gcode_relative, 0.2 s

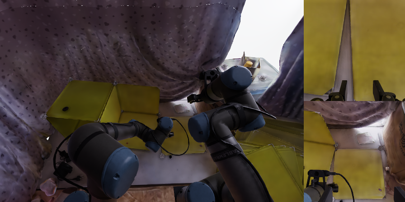R 378 -324 545, 47 2 -88, 1 -100 -1, 88. L 396 -164 134, 24 -3 -97, -3 -100 2, 41. Camera -75 -62 1094, 65 -3 -76, -6 -100 -1

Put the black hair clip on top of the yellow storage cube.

T2 G91 G1 X-48.7 Y-23.8 Z-37.2 A0.6 B-0.5 C1.1 S41.3
